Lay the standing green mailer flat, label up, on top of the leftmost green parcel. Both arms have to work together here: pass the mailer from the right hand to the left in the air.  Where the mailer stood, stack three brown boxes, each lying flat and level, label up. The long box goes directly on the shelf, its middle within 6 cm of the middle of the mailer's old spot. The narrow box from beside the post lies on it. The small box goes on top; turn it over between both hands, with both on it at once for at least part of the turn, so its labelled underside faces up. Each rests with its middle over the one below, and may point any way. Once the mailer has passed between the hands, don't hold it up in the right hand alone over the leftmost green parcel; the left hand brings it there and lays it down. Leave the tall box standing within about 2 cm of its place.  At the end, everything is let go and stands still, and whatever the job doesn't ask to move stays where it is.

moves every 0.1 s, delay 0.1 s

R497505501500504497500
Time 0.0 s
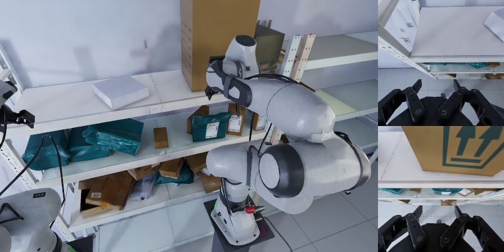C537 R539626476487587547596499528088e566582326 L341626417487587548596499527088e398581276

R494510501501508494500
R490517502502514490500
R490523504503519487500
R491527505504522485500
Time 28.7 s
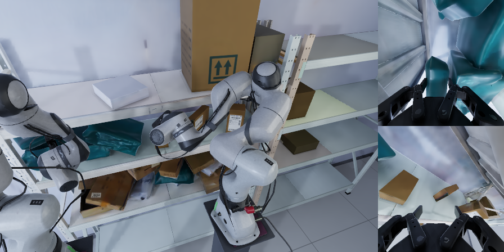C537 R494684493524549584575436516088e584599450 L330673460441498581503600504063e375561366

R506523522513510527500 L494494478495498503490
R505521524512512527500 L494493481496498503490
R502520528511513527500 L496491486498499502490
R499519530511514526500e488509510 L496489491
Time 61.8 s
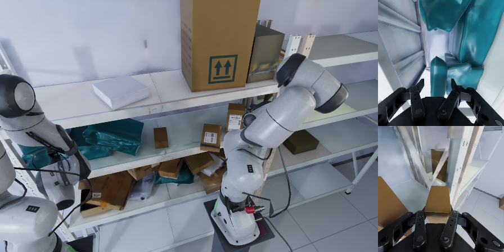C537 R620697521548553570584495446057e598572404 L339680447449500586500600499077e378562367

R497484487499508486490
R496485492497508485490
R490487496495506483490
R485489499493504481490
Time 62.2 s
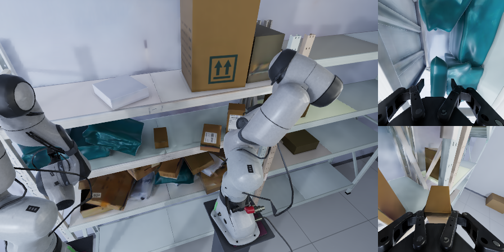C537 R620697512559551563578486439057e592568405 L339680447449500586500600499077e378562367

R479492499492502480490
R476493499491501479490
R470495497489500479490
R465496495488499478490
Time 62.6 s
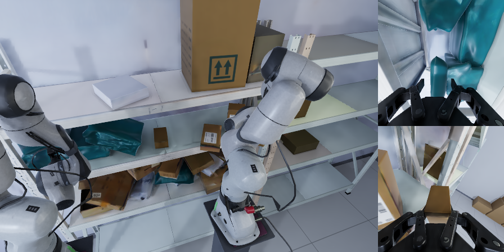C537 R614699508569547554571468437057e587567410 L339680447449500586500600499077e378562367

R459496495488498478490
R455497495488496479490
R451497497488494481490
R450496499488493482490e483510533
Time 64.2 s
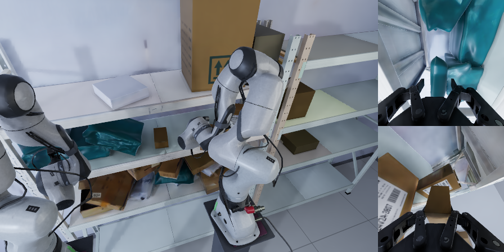C537 R561694502575524562542411483057e564574436 L339680447449500586500600499077e378562367

R442497520489490484490e471518524
R441498520489490484490
R440502518489490484490
R441505517489490484490
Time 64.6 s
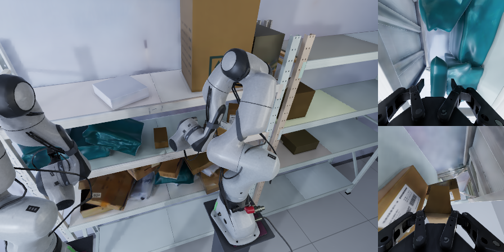C537 R547694505571521567531405498057e558577441 L339680447449500586500600499077e378562367

R456506514492493488490
R462508513493494490490
R465509512494495490490
R471506512496496492490e483516514
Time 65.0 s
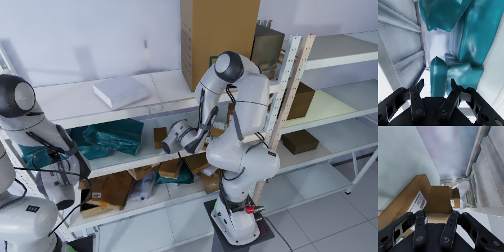C537 R536696507567520571521403508057e552580445 L339680447449500586500600499077e378562367

R472505512497496493490e483515513
R474505512497496494490
R476504511498496494490
R477504511498496494490
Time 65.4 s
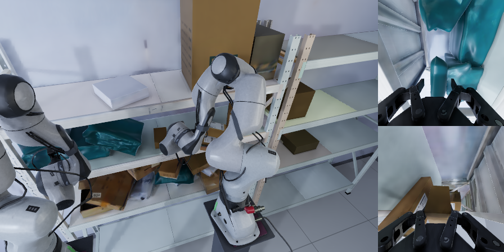C537 R532698507566520572516402513057e549583447 L339680447449500586500600499077e378562367

R477505511498496495490
R477505511498496495490
R476505511498496495490
R476505511499495495490
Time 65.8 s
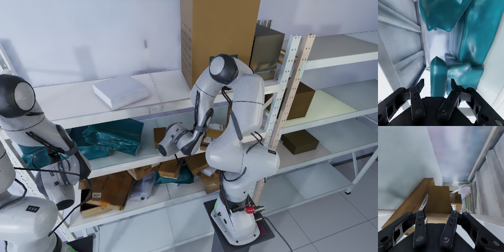C537 R530699507566521573514402516057e548584448 L339680447449500586500600499077e378562367

R476505512499495495490
R476505511499495494490
R476505511499495494490
R475505511499495494490
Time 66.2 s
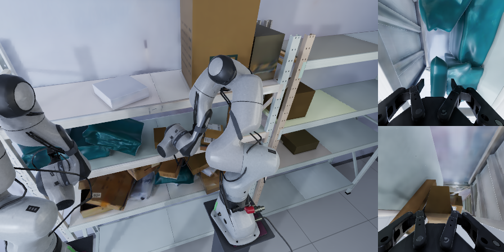C537 R528701507564521574511402518057e547585450 L339680446449500586500600499077e378562367

R478503511499496495490
R480502511500497496490
R482501511500497497490
R483501510501497498490
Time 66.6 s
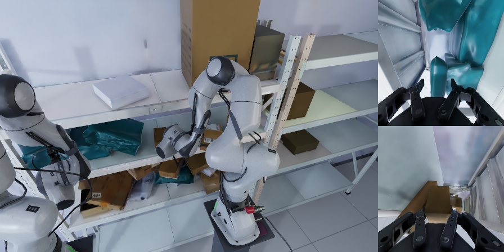C537 R526702508564521574508402520057e546587451 L339680446449500586500600499077e378562367

R483501510501497498490
R483501510501497498490
R486501508500498498490
R491501505
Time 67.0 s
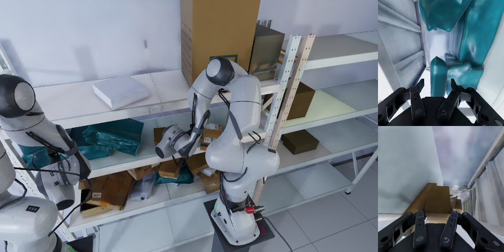C537 R524702509563520575507402520057e545588451 L339680446449500586500600499077e378562367

R496501503
hold
hold
hold
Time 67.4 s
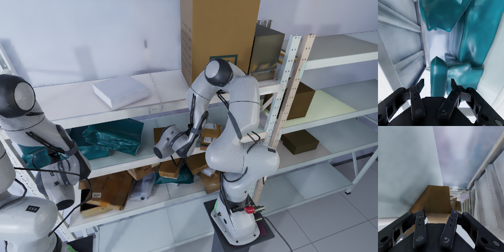C537 R522702511562519576506402520057e544590453 L339680446449500586500600499077e378562367

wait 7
R502499499504501499490
R503500499508502497490
R503501498511502496490
R500505498514503497490
R497508497514503498490
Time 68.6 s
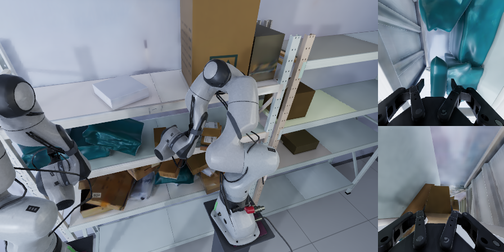C537 R524701511564512576502401514057e542591454 L339680446449500586500600499077e378562367

R497509498514503498490
R497515499511502499490
R498520499507502500490
R498518500504501501490
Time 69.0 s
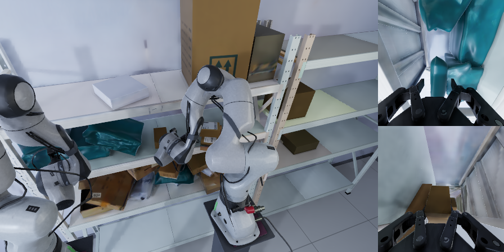C537 R524702510565502576499400504057e537598457 L339680446449500586500600499077e378562367

R499513500503501501490
R498507500503501501517
R498504499503501501517
R498503499503501501517
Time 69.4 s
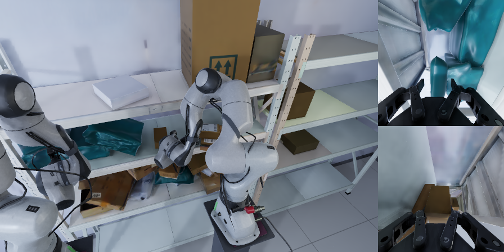C537 R524705510566502575499400503060e536602458 L339680446449500586500600499077e378562367

R498504498502501501510
R498506498
R499506498
R501505498
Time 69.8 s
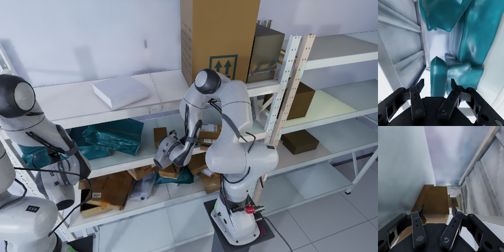C537 R523705510566500575500400501074e535603459 L338680446449500586500600499077e378562367

R501503499
hold
hold
R501498499
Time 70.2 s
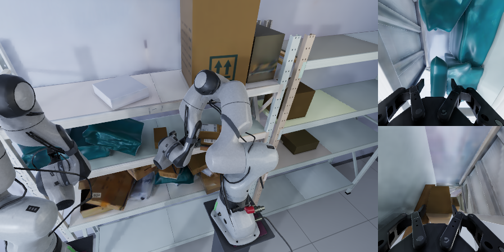C537 R523707510566500575500400500074e534604459 L338680446449500586500600499077e378562367

R501498499
R492498488
R483498477
R474498467e475504495
R468499461e470506494
R468497464500499503514
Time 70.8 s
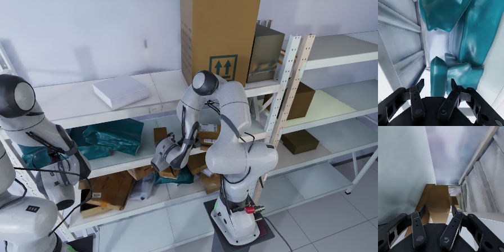C537 R519706505566500575500400500074e531605458 L339680446449500586500600499077e378562367

R471495469499500506514
R476493474498500509511
R481492478497501511500
R483493481496501514500
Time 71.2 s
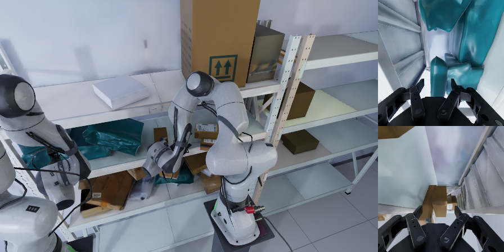C537 R509706496564504576505400501088e525604457 L339680446449500586500600499077e378562367

R483494483494500516500
R483497485492499519500e520470491
R482499487491499522500e524465489
R480499489490498524500
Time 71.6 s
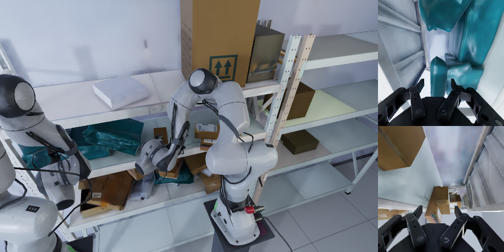C537 R501706491563517576520402505088e527602456 L338680446449500586500600499077e378562367

R478499490490497525500
R478499492490496526500
R479501493490496526500
R480502495490495525500
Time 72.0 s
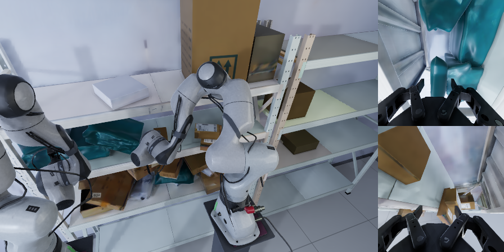C537 R493708488555539574544411514088e535595454 L338680446449500586500600499077e378562367

R479502497491494525500e542470486
R478502499492493526500e542473486
R478501500493493526500
R479500501494493525500
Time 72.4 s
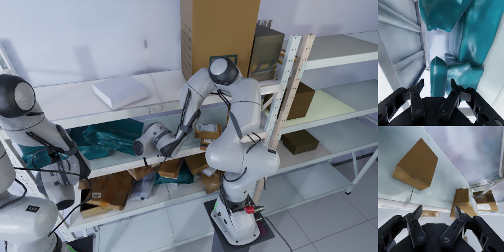C537 R485711487541560569565428524088e546590453 L338680446449500586500600499077e378562367

R480501500494493525500
R482502500495493525500
R483502499495493524500
R485502497496494522500e534494492
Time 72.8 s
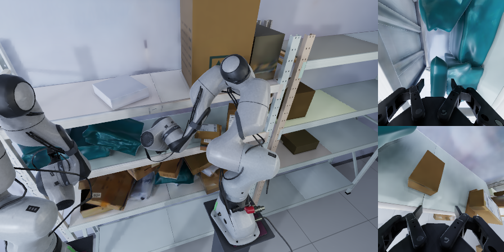C537 R479714488521572566579448532088e557589452 L338680446449500586500600499077e378562367

R486501496496495519500e529497493
R487500496497496517500
R487499496498496516500
R488500496498496515500
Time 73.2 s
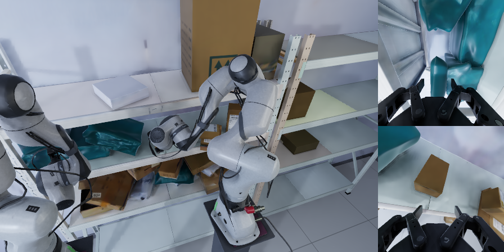C537 R475716487506577563586464536088e565589451 L338680446449500586500600499077e378562367

R490501496498496515500
R491502496498496515500
R492503496498497516500
R492504495497497516500
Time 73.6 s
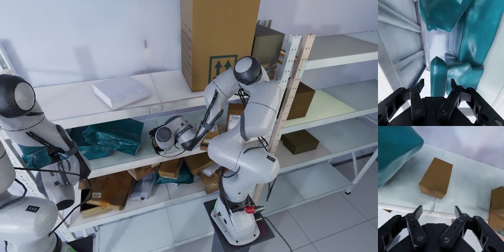C537 R472717487494578562589477538088e571592451 L338680446449500586500600499077e378562367

R492503495497497516500
R492503495497497517500
R492502494498497517500
R494500495499497513500e519509498
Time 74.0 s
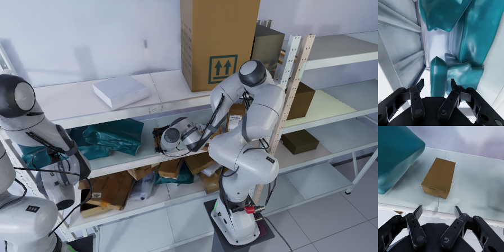C537 R470719486482578559591491540088e577596452 L338680446449500586500600499077e378562367

R496498495499498508500e512503497
R497495497500498505500
R497493498501498503500
R498492499502497503500
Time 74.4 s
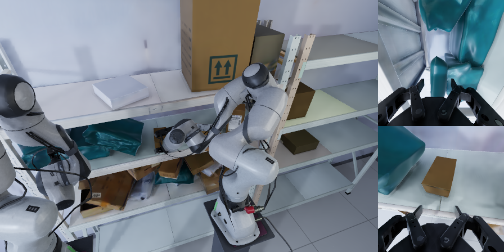C537 R470721485476578558592499540088e581600452 L338680446449500586500600499077e378562367

R498493499502497502500
R500493500501498502500
R502495500
R503495501
